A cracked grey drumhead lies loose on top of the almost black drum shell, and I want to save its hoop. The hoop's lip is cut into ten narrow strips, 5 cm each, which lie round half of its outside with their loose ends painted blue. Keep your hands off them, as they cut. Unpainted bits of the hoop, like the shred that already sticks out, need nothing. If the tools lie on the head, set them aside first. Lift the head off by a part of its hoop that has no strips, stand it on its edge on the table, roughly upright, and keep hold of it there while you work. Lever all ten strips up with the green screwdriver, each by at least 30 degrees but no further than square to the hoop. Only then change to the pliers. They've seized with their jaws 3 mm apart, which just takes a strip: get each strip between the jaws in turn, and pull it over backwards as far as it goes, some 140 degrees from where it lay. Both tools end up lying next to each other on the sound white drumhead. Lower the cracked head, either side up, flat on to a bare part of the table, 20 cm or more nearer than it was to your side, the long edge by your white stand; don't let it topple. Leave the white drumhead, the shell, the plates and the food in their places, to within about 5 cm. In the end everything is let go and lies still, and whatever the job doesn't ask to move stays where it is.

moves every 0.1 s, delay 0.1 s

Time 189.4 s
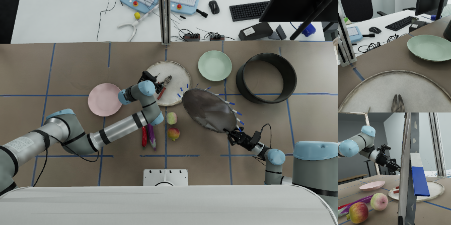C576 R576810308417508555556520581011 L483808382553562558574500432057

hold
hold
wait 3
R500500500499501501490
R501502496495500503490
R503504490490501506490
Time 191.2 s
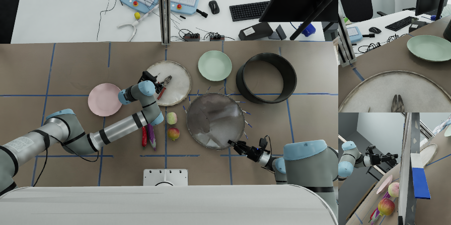C576 R583815290415514550542575551011 L483808382554562558573499432057

R520505462454504519490
R519504465457504518490
R517503470461504516490
R515502474466504513490
R512501480473503511490
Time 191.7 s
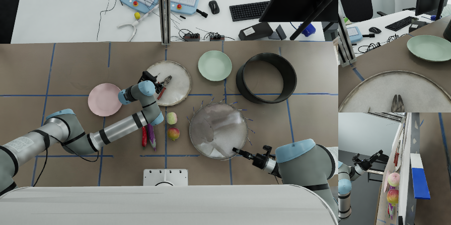C576 R590817278413520545524597503011 L483808382554562558573499432057

R508501485480502508490
R505500490487501505490
R503500494492501503490
R502500497496500501490
R501500498
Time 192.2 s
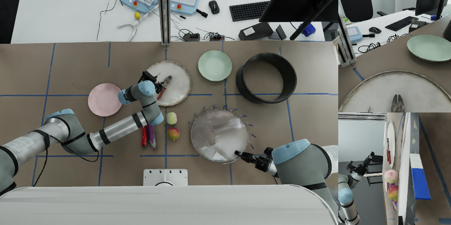C576 R592817274412522543516597483011 L483808382553562558574499432057

hold
hold
hold
hold
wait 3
R501506499500500495529
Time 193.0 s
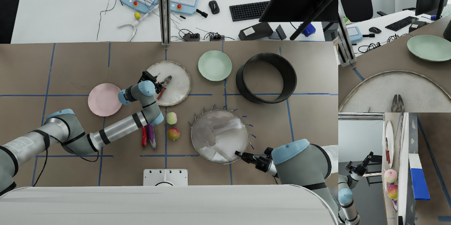C576 R592817273412522542516597482011 L483808382553562558574499432057

R503512497499500490529
R504516496499499486529
R506520496499499483529
R507521495499499481521
R507521495499499482507
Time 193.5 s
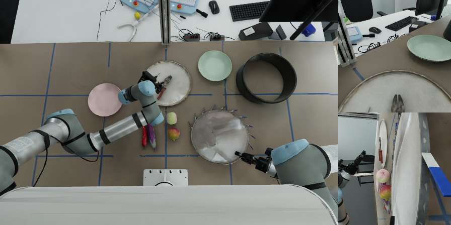C576 R593821272415532541526595481037 L483808382553562558574499432057

R506522496497499482500
R505522496495499483500
R504520497494500485500
R504521498493500485500
R505522498492500484500
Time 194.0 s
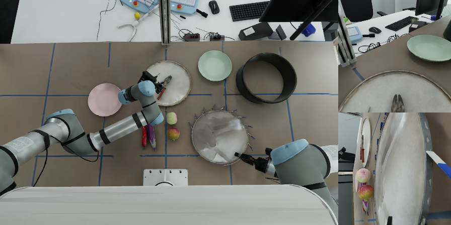C576 R595827271421547539542588479040 L483808382553562558574499432057

R504520498493501486500
R508514496495501489500
R512508494496501493500
R516503492498501497500
R518501491
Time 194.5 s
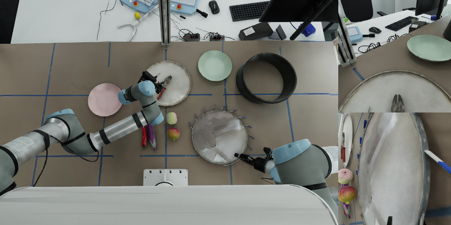C576 R597833270429561535555579474040 L483808382553562558574499432057

R518499492
R515494494
R512489496
R509483497
R507479498
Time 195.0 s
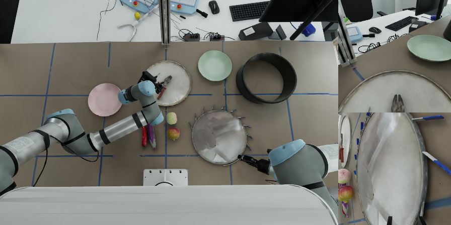C576 R602832267429562535555579473040 L483808382553562558574499432057

R506477498
R505481498
R504481498
R504480498
R505479498
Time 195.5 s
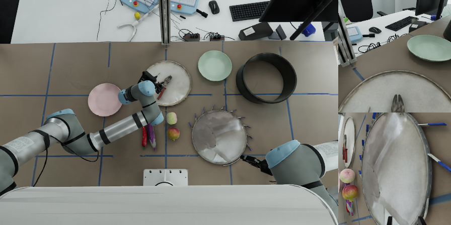C576 R604826267429562535555579473040 L483808382553562558574499432057

R505477498
R505476498
R504481499
R503487500
R502492500
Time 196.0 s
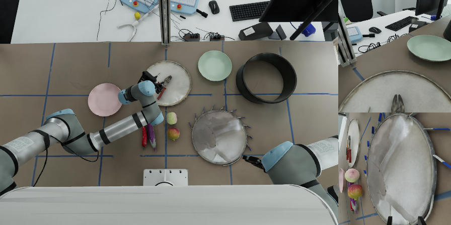C576 R605819266429561535555579473040 L483808382553562558574499432057

R501496501
R501498501
hold
hold
hold
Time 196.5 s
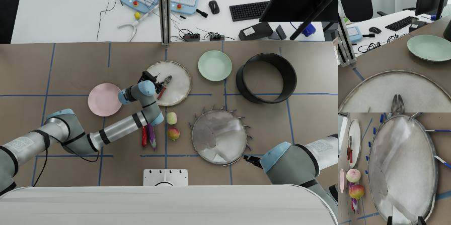C576 R606818266429561535555579473040 L483808382553562558574499432057

hold
hold
hold
hold
hold
